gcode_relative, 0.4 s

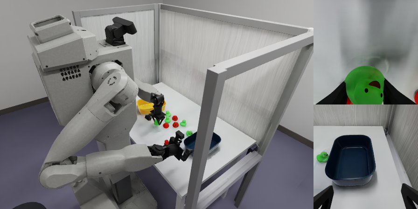R 282 -351 186, 94 -2 -34, -1 -100 2, 89. L 373 34 55, -2 0 -100, -7 100 1, 43. Camera -279 -844 966, 49 67 -56, 81 -59 0

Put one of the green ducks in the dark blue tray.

T2 G91 G1 X43.4 Y-80.8 Z42.4 A0.4 B-1.9 C1.2 S7.7
